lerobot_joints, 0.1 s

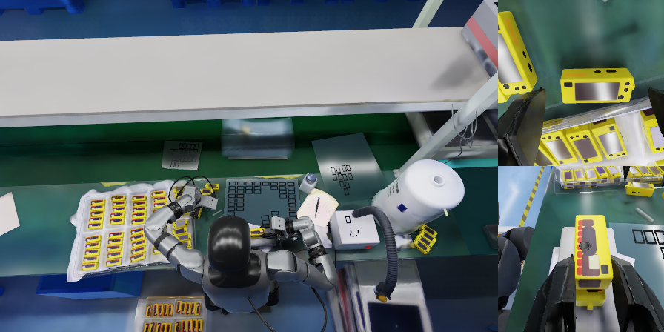R joints 7 -51 -4 -29 31 10 74, 153 -93 110, 0 92 -39, 100 0 -1, 25. L joints -81 65 -82 -5 -5 35 -71, 285 173 40, -2 1 -100, -98 19 2, 78. Camera -144 -36 1176, 49 -2 -87, -4 -100 0
{"right_j1.pos": 6.5, "right_j2.pos": -50.9, "right_j3.pos": -3.9, "right_j4.pos": -28.8, "right_j5.pos": 30.6, "right_j6.pos": 10.0, "right_j7.pos": 74.1, "right_grip.pos": 31, "left_j1.pos": -80.6, "left_j2.pos": 65.1, "left_j3.pos": -81.7, "left_j4.pos": -5.5, "left_j5.pos": -4.6, "left_j6.pos": 35.5, "left_j7.pos": -70.6, "left_grip.pos": 98}

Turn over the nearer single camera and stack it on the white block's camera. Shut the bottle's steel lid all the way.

{"right_j1.pos": 5.6, "right_j2.pos": -49.5, "right_j3.pos": -2.0, "right_j4.pos": -24.6, "right_j5.pos": 28.9, "right_j6.pos": 7.0, "right_j7.pos": 75.7, "right_grip.pos": 0, "left_j1.pos": -78.0, "left_j2.pos": 63.7, "left_j3.pos": -82.3, "left_j4.pos": -3.8, "left_j5.pos": -4.3, "left_j6.pos": 35.2, "left_j7.pos": -67.7, "left_grip.pos": 99}
